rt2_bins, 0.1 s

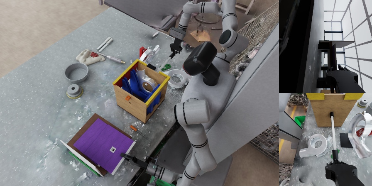R 310 -344 141, 1 26 -97, 100 -4 0, 6. L 192 412 86, 98 18 0, 0 1 100, 30. Camera -27 595 1090, 31 -46 -83, -83 -56 0

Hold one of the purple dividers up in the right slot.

0 128 128 128 128 128 128 230 128 128 128 128 128 128 139
